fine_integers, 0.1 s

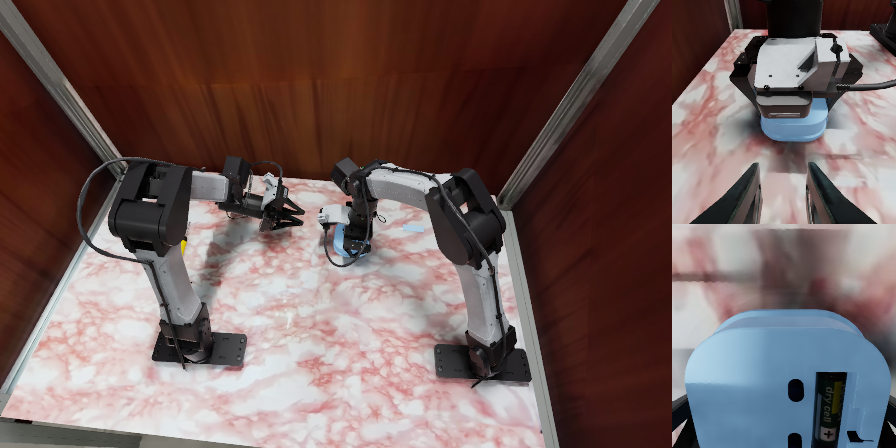R 298 -24 25, -4 13 -99, 100 -2 -4, 97. L 314 118 92, 0 -94 -34, -100 -1 2, 30. Camera -190 -4 849, 54 3 -84, 5 -100 0
29800,-2421,2521,-21560,-21159,-870,9732,31437,11775,9217,14717,-14439,10146,2993

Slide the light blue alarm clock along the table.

29980,-2244,5480,-21558,-21163,-935,9820,31436,11776,9221,14706,-14428,10148,2966
